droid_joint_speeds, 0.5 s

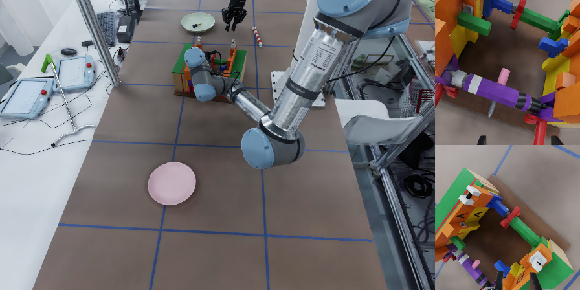R joints 29 -59 131 -109 99 -230, 366 -132 275, 23 14 -96, -83 -50 -27, 34. L joints -42 -121 -89 -124 -138 4, 449 129 123, -17 -43 -88, -96 -13 25, 76. Camera 377 1112 1026, 3 -58 -82, -100 -4 0

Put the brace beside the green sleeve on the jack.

[-0.01, -0.16, 0.14, 0.07, -0.04, 0.30, 0.61, 0.00, 0.00, 0.00, 0.00, 0.00, 0.00, 0.14]
